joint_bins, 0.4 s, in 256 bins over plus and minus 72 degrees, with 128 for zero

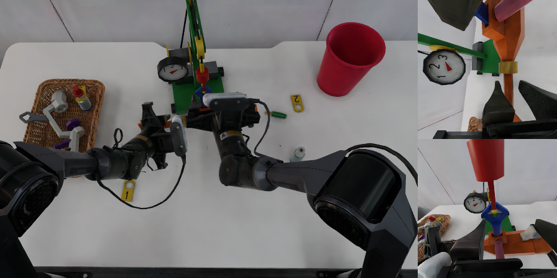R joints 49 113 -52 53 -49 -21, 409 -37 187, 93 18 -32, 14 -98 -16, 98. L joints -34 113 -43 -20 -27 78, 386 89 99, 72 -30 -63, -69 -16 -71, 41. Camera -8 -24 853, 43 1 -90, -1 -100 -2

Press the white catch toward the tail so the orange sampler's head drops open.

128 128 128 128 128 128 254 128 128 128 128 129 128 104
